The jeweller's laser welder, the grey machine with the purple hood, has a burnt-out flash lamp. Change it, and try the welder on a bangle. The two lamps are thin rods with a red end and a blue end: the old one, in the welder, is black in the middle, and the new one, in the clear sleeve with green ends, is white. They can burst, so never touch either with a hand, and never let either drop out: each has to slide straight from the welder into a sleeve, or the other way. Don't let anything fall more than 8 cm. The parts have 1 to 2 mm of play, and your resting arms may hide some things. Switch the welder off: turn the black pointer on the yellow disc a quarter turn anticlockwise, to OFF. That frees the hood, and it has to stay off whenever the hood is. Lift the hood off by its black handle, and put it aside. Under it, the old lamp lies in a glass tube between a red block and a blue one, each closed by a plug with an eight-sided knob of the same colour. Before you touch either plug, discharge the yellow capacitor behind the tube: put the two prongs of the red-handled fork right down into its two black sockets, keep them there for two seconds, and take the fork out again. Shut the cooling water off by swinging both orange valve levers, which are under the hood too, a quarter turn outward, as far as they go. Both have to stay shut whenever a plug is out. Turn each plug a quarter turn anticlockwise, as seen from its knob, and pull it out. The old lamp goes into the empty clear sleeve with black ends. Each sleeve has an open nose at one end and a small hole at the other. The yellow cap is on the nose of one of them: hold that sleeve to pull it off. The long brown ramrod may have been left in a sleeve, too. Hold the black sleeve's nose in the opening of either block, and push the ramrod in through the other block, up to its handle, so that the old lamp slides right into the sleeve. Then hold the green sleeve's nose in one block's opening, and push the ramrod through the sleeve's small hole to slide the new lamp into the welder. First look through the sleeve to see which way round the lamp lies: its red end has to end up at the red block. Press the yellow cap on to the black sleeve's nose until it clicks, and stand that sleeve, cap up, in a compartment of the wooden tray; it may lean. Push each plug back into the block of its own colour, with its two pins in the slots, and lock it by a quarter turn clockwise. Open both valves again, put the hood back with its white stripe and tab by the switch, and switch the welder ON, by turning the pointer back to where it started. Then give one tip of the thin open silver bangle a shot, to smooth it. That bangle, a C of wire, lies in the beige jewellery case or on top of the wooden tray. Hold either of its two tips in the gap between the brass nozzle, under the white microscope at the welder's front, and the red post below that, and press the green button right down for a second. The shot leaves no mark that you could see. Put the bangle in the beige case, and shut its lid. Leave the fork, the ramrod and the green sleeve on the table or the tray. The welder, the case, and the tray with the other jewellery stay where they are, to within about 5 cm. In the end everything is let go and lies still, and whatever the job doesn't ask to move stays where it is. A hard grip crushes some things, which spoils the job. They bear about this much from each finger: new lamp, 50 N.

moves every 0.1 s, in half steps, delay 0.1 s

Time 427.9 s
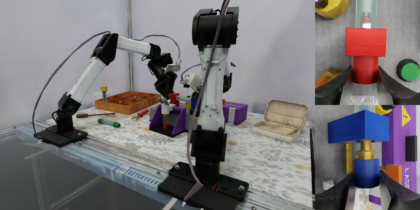C515 R551562478476546586547428551028 L515562508554571455436499423028

R497496512
R500494509
R503494503
R503496503
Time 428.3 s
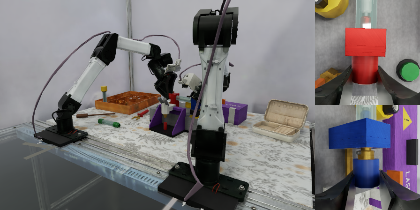C515 R550562479476546585547428552028 L515562508554571455436499423028

R501496503
R501494503
R501494503
R501494503
R501494503
R501494503
R501494503
R501494503
R501496503
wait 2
